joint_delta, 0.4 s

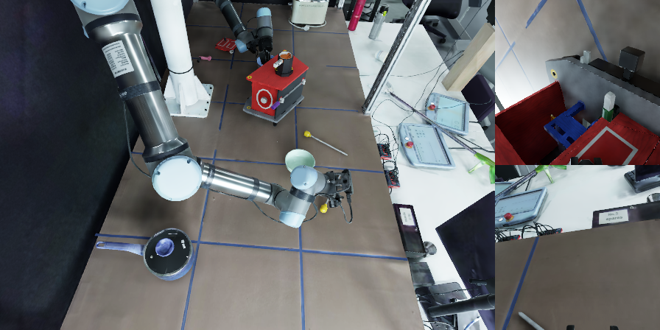R joints 68 -69 50 -3 113 58, 740 -596 110, 63 28 -73, 8 -95 -29, 35. L joints -34 -116 -84 -173 -115 110, 430 74 161, 13 -82 -56, 44 55 -71, 16. Camera 404 -1125 1024, -3 57 -82, 100 7 1

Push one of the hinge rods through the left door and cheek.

R511494456561549283499 L500500500500500500484
